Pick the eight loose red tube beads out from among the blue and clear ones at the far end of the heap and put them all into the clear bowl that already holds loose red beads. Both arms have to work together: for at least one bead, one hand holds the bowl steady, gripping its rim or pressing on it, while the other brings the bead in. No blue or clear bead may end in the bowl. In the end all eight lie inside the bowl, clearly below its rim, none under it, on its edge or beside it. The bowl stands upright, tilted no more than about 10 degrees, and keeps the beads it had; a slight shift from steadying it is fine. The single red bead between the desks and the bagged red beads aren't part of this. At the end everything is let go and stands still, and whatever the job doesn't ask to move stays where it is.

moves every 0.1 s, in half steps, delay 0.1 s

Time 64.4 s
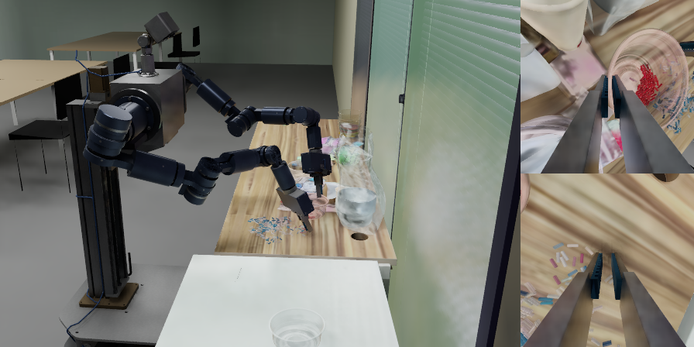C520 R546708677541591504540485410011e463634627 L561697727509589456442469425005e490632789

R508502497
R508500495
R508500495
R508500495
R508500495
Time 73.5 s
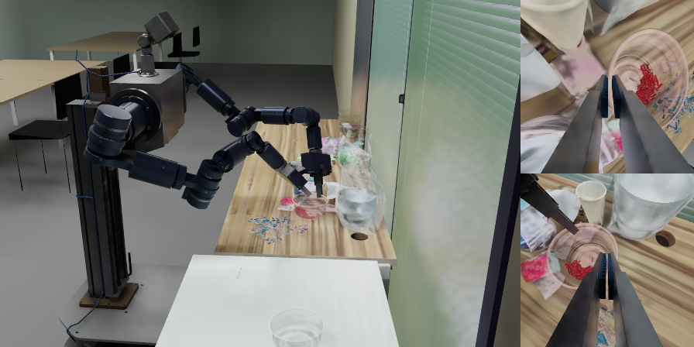C520 R548684701562574527540500408003e465633621 L561697727509589456442469425005e490632789

R504520516
R503518514e485518526
R504520516e481518528
R504522518
R504522518
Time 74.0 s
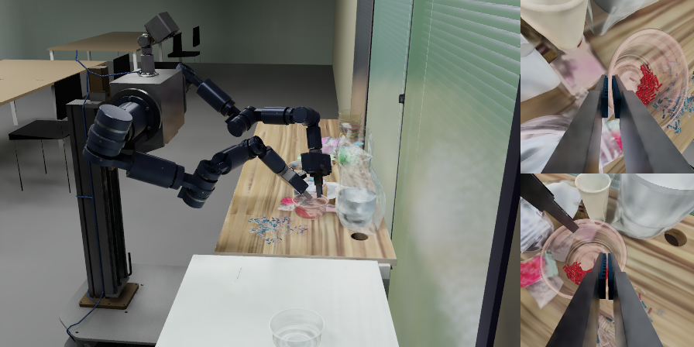C520 R549689706562574527540500408002e462636627 L561697727509589456442469425005e490632789

R504518516
R504518516
R504520518
R504522518
R504518516
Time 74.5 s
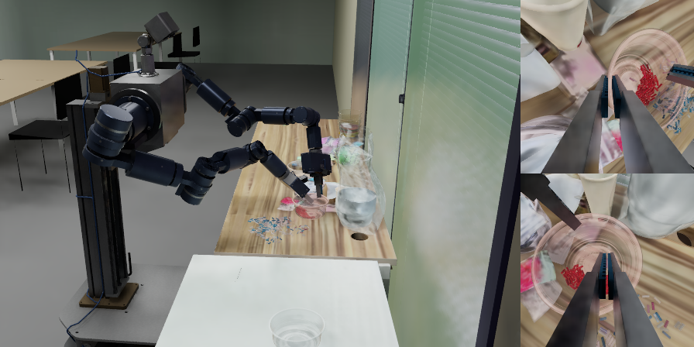C520 R550695710562574527540500408002e459635634 L561697727509589456442469425005e490632789

R504518516
R506520516
R506522516
R502518518
R499508510500498500509
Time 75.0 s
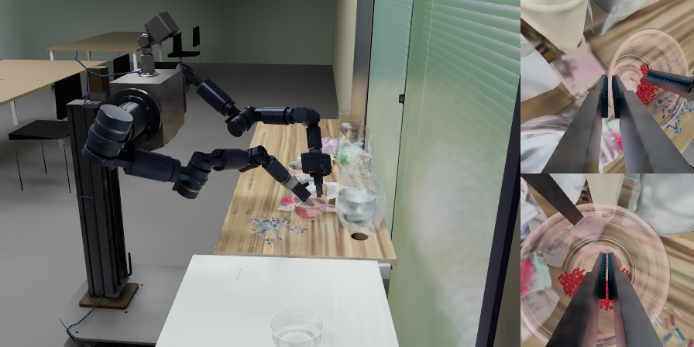C520 R552700714562574527540500408002e456634642 L561697727509589456442469425005e490632789

R498500504500498500509
hold
hold
hold
hold
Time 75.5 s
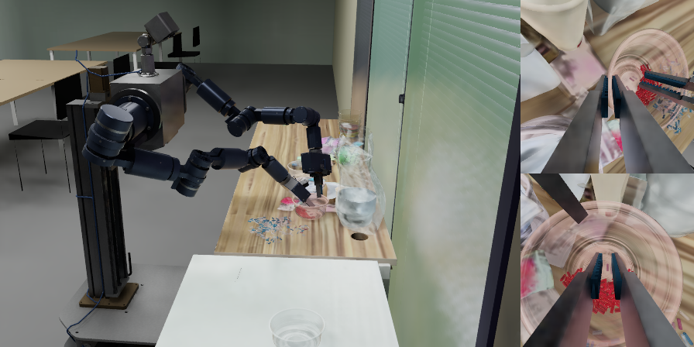C520 R552700714562574527541500409011e455633643 L561697727509589456442469425005e490632789

R497492492
R494484484
R496482480
R494482483
R494482483
R492482485
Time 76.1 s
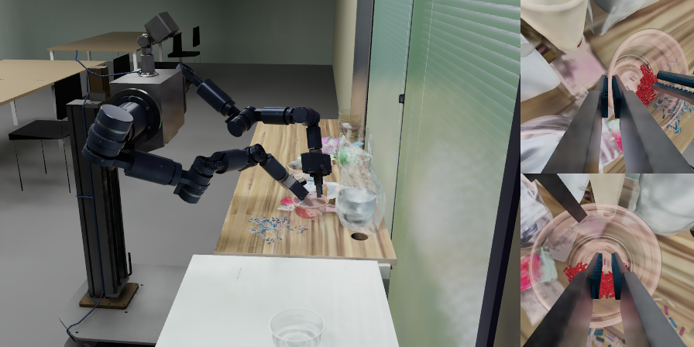C520 R549697711561574528541500409011e459636634 L561697727509589456442469425005e490632789

R494482483
R494480483
R494480483
R494482483
R492482483
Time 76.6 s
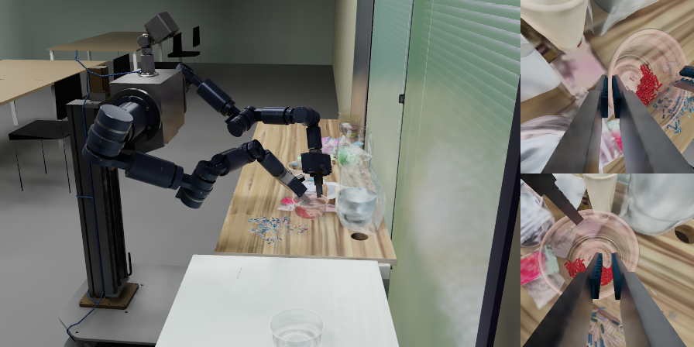C520 R547692707561574528541500409011e461637627 L561697727509589456442469425005e490632789

R494482483
R494482483
R492482485e497512488
R492482485e493516491
R492480485
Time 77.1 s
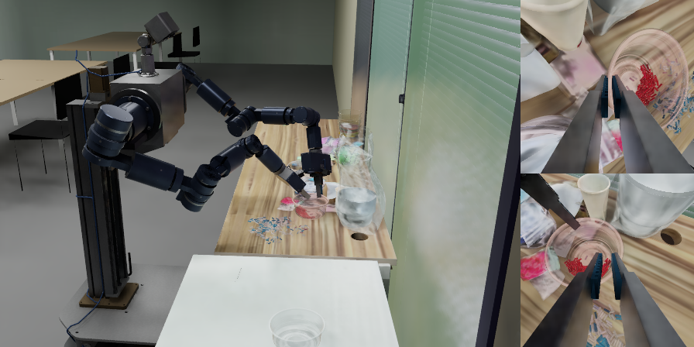C520 R545686702562574528541500409011e462638621 L561697727509589456442469425005e490632789

R492482485
R494482483
R494482483
R494482483e493514495
R495490490e492514501
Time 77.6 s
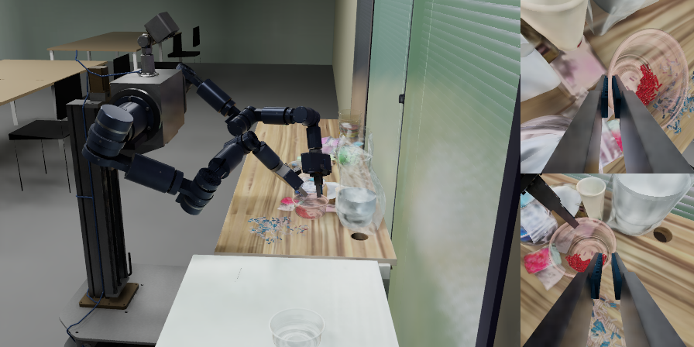C520 R544680697562574527541500409011e462640618 L561697727509589456442469425005e490632789

hold
hold
hold
R504506500498502500500e501498506
R509522493494504505500e500494518
R515542486489504509500e499490532
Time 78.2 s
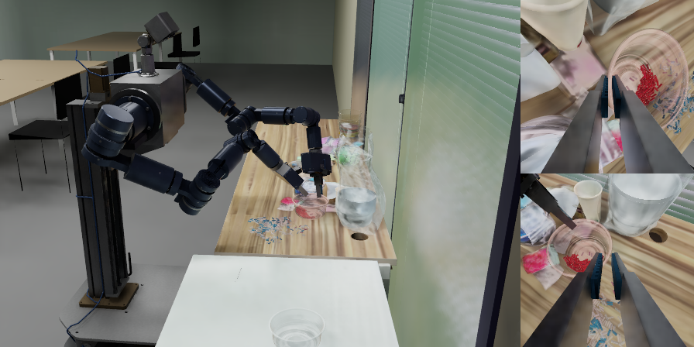C520 R544683696561575525540498408011e461640620 L561697727509589456442469425005e490632789

R518560480483506514500e497486545
R514564476484508516500e495482553
R505564473484508516500e491482553
R499562468482508516500e491480551
R493552469485508514500e491480547
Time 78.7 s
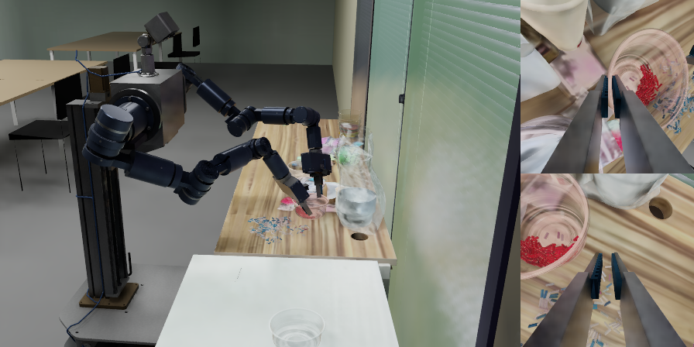C520 R547699689551585509534489407011e460637630 L561697727509589456442469425005e490632789

R491538475489506511500e490488535
R494524483493502507500e494490523
R496508498e499496508
R498502500
hold
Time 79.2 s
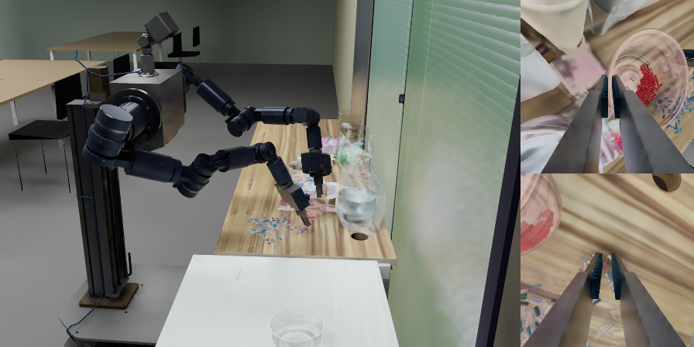C520 R545706685546589502532485407011e458635637 L561697727509589456442469425005e490632789

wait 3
R502500498
R504500496
R503502494
R502502496
R502502496
R502502496
hold
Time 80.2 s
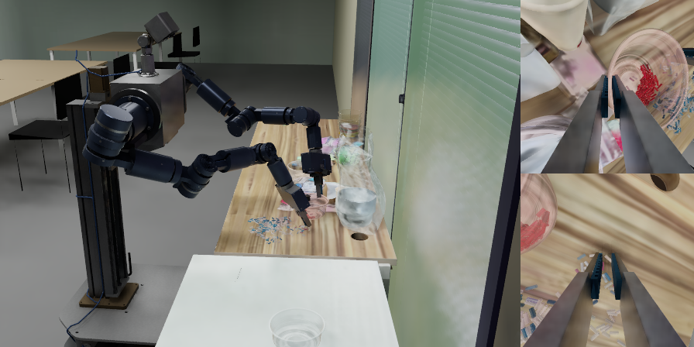C520 R546706684546589501532485407011e459635636 L561697727509589456442469425005e490632789

R502500498
R502502498e508492495
R502504496e507492493
R504504496
R504502496
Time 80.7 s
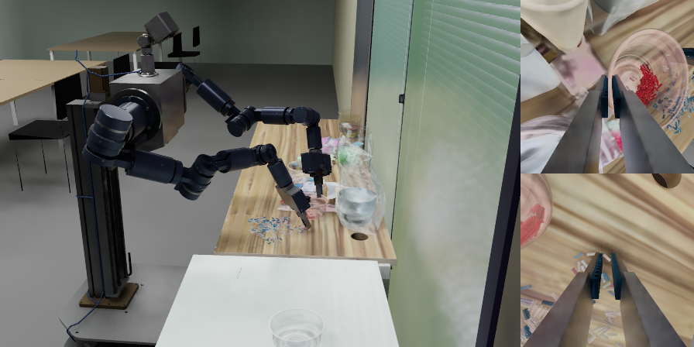C520 R546707683545589502532485407011e459635635 L561697727509589456442469425005e490632789

R502502496
R500504498
hold
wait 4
R502502500
R502504500
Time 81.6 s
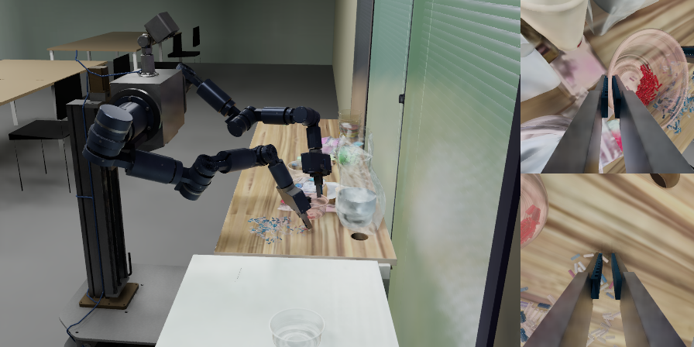C520 R547708682546589502532485407011e459635634 L561697727509589456442469425005e490632789

hold
R502502500
R502504500
R500506500
R500504500
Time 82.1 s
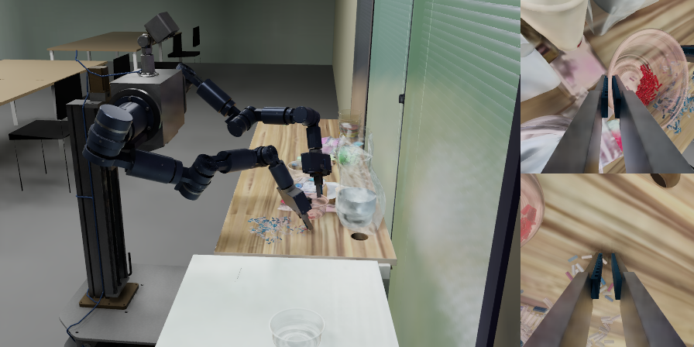C520 R547708682546589502532485407011e459634635 L561697727509589456442469425005e490632789

hold
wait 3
R500502498
R500502496
R501500494
R502502496
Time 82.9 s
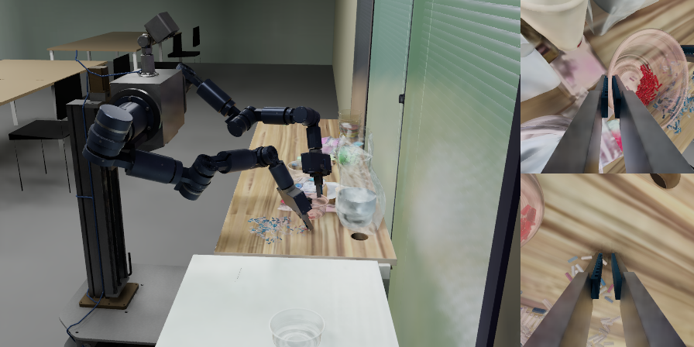C520 R548708682546589502533485407011e459635635 L561697727509589456442469425005e490632789

R501502494
hold
R500500496
R500500496
R501502494
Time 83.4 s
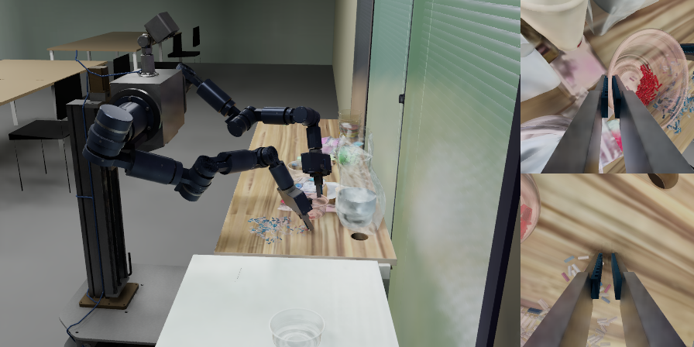C520 R548708681546589502533485407011e460635633 L561697727509589456442469425005e490632789

R501502494
R502500496
R502500496
hold
hold
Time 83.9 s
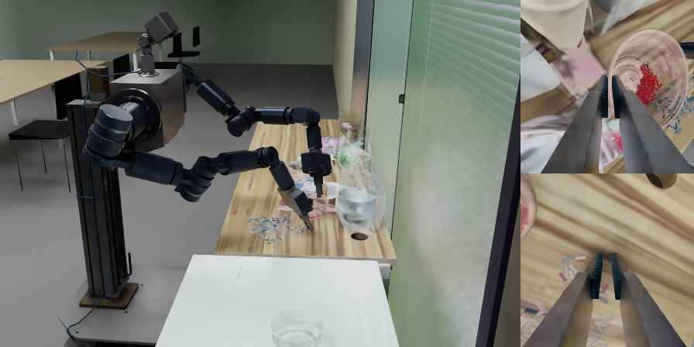C520 R548708680546589502533485407011e460635632 L561697727509589456442469425005e490632789

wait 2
R499500494
R501500490
R503500488
R503500488
R503500488
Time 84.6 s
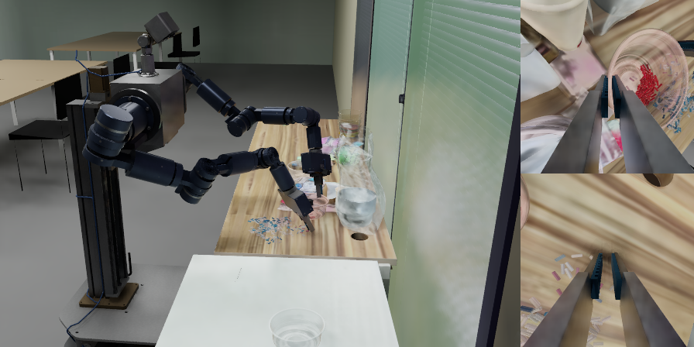C520 R548708678546589502533485407011e460636630 L561697727509589456442469425005e490632789

R503500488
R501490492
R500480498
R498488502503498506500
R496498504505496510500
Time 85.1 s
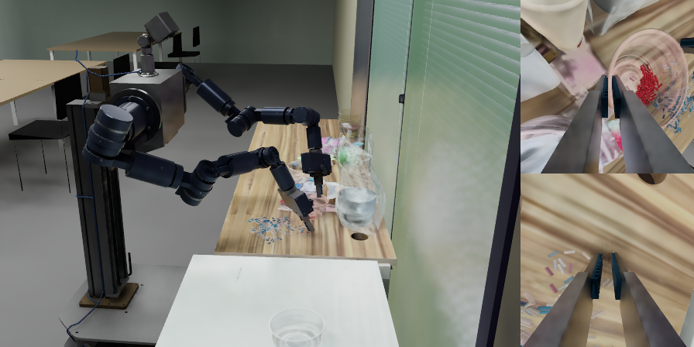C520 R548707676545589502533486407011e461636628 L561697727509589456442469425005e490632789

R497500506507496509500
R497500506505496510500
R498500504503498506500
R499498506505498506500
R496500504505496508500
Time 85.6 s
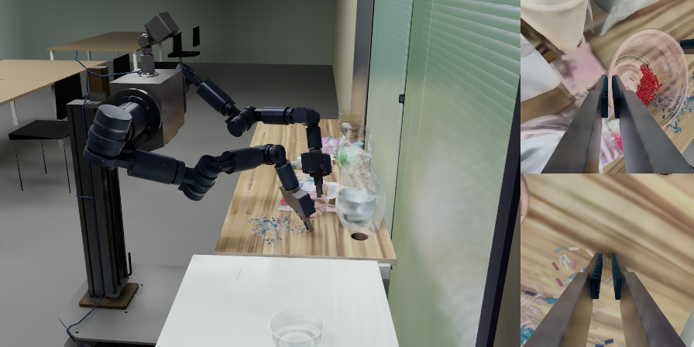C520 R547707677536593508538493408011e463632629 L561697727509589456442469425005e490632789

R496500504505498508500
R496500504505498508500
R497500506505496508500e507474511
R498500504503496506500e505474514
R500496502
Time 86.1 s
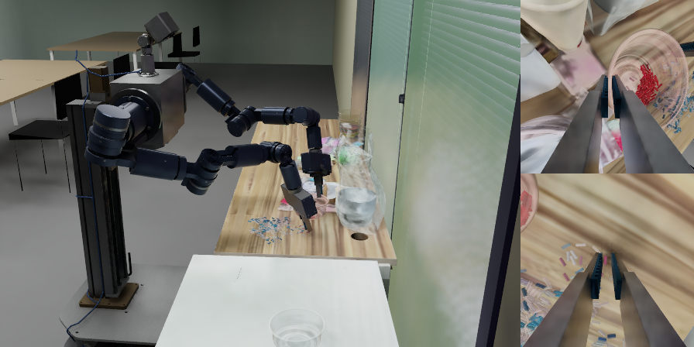C520 R546708677529595512541499409011e464628631 L561697727509589456442469425005e490632789

R502492500
R500494502
hold
hold
hold
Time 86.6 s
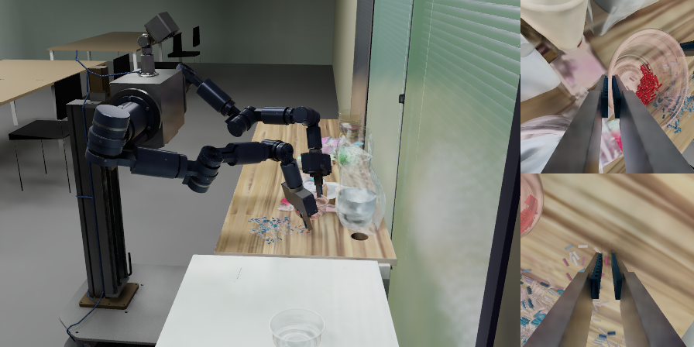C520 R546707678529595513541500409011e464627633 L561697727509589456442469425005e490632789

R500502500
R500506500
R500506502
R498506502
R498506502
R500504500
R500504500
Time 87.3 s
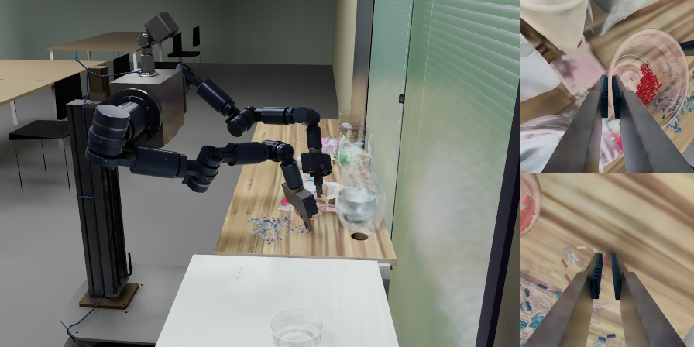C520 R546707678530595513541499409011e464627633 L561697727509589456442469425005e490632789

R500506500
R500506500
R500504500
R500504500
R500506500
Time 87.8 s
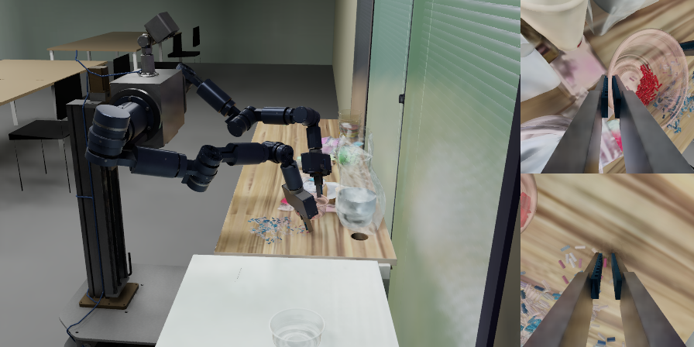C520 R546708678530595513541499409011e463627634 L561697727509589456442469425005e490632789

R500506500
R500504500e504494498
R500504500e504492496
R500504498
hold
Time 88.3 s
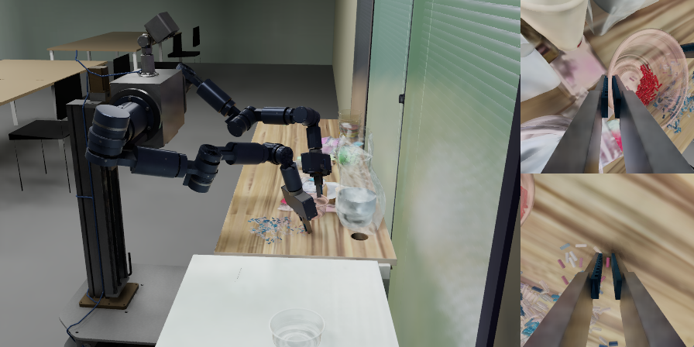C520 R546710679529595513541499409011e463626635 L561697727509589456442469425005e490632789

hold
hold
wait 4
R500502500502500500494
R500500500500500500494
Re497496508
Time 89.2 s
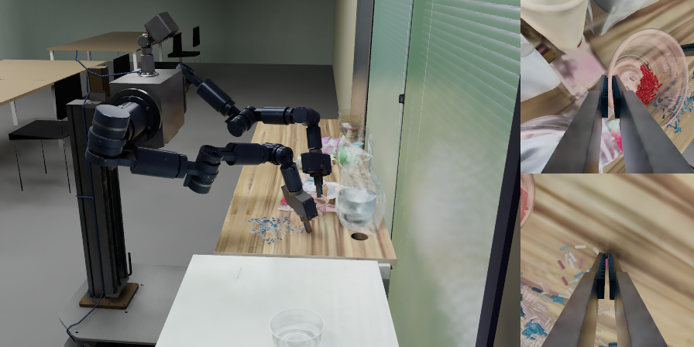C520 R546710678530595513541500409003e464626634 L561697727509589456442469425005e490632789

hold
hold
hold
R500494500
R500488500
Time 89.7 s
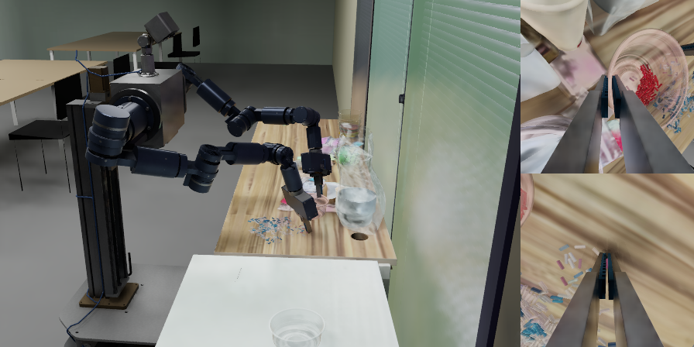C520 R546710679530595513541500409003e463626634 L561697727509589456442469425005e490632789

R499484506
R495480513
R495486509
R498496502
hold
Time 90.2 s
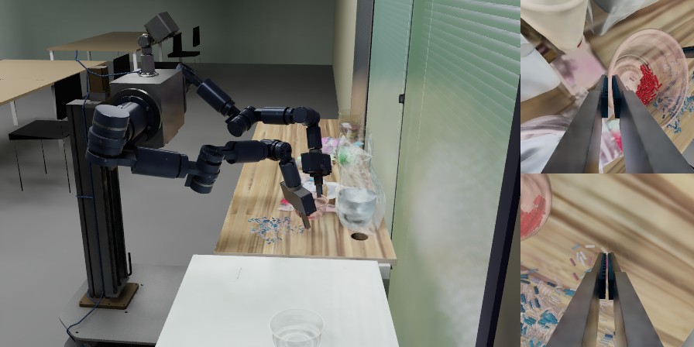C520 R545707680529595513541500409003e465625632 L561697727509589456442469425005e490632789

hold
hold
R502498504500500498500e500502498
R509488511501502492500e503506490
R516476522500502484500e506510477
R521462532502500476500e505512473
